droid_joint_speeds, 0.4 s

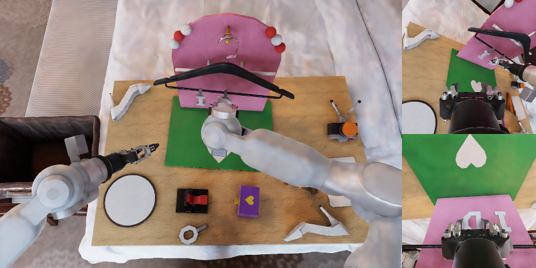R joints 23 74 -63 86 -53 10 -71, 654 36 243, 69 1 -73, 0 100 1, 47. L joints 87 -13 -57 -130 -140 28 -43, 446 238 309, 63 -39 -67, 7 -84 55, 61. Camera 167 26 1077, 40 8 -91, 14 -99 -2

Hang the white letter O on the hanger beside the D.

[0.01, 0.01, 0.00, -0.01, 0.01, 0.01, 0.00, 0.38, 0.00, 0.00, 0.00, 0.00, 0.00, 0.00, 0.00, 0.39]
